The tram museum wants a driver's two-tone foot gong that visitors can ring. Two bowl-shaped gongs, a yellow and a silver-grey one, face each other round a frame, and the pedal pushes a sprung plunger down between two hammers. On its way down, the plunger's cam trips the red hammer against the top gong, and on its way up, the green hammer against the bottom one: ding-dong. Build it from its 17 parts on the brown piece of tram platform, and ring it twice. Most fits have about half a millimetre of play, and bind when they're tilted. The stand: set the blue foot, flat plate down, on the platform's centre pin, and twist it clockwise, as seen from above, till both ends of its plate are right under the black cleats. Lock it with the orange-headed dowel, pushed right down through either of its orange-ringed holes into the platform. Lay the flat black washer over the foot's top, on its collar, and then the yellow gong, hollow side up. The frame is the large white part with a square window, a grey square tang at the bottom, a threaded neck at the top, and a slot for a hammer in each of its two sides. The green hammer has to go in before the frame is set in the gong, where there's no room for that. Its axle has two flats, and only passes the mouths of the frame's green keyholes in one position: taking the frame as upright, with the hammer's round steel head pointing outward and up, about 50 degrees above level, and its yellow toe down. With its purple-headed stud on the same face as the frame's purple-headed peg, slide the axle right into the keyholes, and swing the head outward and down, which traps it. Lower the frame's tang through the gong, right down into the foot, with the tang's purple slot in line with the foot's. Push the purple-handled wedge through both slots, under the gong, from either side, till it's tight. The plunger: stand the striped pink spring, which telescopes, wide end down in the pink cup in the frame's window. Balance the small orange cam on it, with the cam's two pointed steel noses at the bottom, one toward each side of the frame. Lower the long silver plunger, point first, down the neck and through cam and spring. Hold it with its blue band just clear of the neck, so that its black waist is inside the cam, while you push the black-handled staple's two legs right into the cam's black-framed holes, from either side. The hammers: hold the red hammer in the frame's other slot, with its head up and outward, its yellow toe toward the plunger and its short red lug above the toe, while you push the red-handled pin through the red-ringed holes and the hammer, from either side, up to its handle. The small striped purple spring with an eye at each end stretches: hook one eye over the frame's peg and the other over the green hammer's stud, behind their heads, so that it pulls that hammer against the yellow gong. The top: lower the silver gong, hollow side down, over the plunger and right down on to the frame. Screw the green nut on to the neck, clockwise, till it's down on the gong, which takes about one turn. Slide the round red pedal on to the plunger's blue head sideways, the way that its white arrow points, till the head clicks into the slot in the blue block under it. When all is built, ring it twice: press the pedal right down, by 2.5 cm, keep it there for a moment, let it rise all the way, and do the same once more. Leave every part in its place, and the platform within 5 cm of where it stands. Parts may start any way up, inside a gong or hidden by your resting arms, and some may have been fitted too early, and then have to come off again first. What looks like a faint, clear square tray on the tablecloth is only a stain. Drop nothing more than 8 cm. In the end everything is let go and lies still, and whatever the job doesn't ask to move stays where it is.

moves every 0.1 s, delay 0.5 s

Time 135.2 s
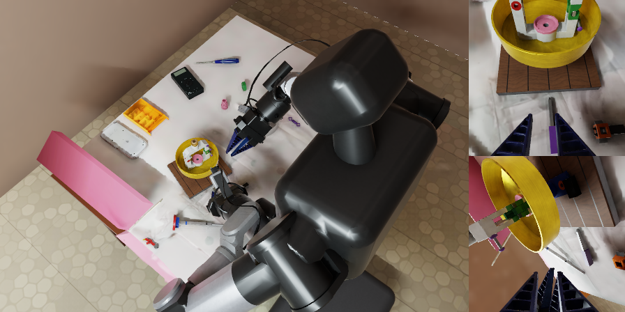C560 R497761398430558458566575492021e610715425 L488774372460562567585498552025e476716275

Re502504496 L503507497499500499500e505503496
R502501501498502499500 L503506497
R502500501 L503505499
L502503499499500499500
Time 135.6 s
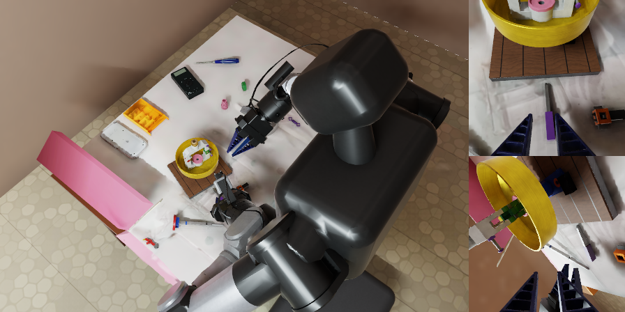C560 R497761398430557458567572485021e611715424 L490779369462564566586498551025e478718273

R503499501493505497500 L502502499
R505499502487509494500
R504500502492505496500 L499498501
R501500502 L499498501
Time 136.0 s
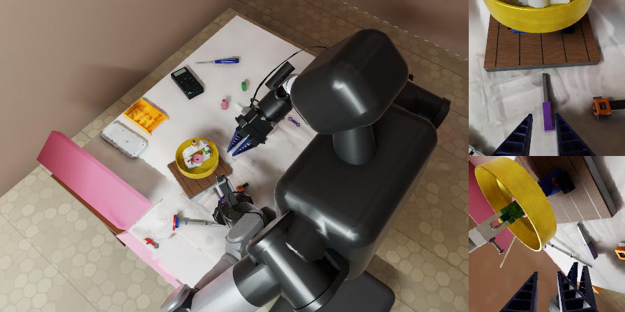C560 R498761398429556457568571482021e612716423 L491781369462565566586498551025e479718273

L499498501
L499498502
L499498502
hold
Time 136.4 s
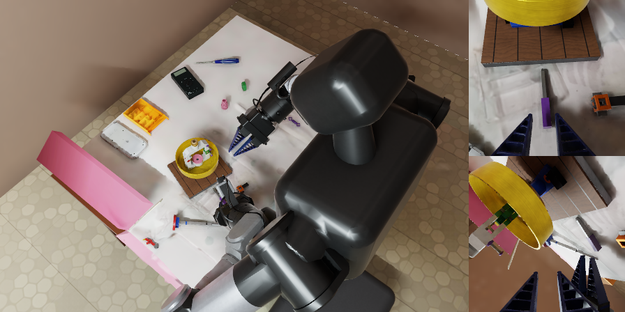C560 R499761398429555456569565469021e613716422 L492782368463567565586497551025e479719273

hold
hold
hold
hold
